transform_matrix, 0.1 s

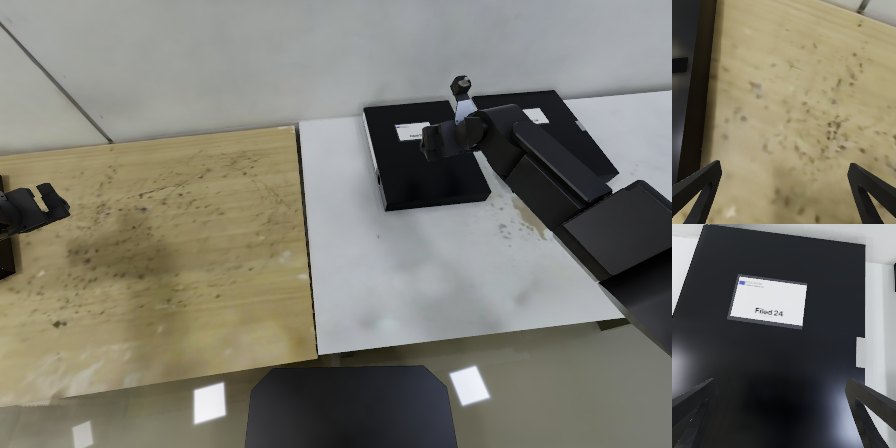R 701 -213 95, 60 14 -79, 24 -97 1, 99. L 530 610 91, 53 31 -79, 51 -86 0, 99. Base. Camera 216 29 575, 50 0 -86, -2 -100 -1
right matrix: 0.767 0.237 0.596 0.701 0.192 -0.971 0.140 -0.213 0.612 0.007 -0.791 0.095; gripper: 0.099
left matrix: 0.681 0.508 0.528 0.530 0.399 -0.862 0.314 0.610 0.614 -0.003 -0.789 0.091; gripper: 0.099
base: 0.000 0.000 0.000

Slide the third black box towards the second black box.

right gripper: 0.100
left matrix: 0.681 0.506 0.529 0.530 0.399 -0.862 0.312 0.609 0.614 -0.002 -0.789 0.090; gripper: 0.100
base: 0.000 0.010 0.005
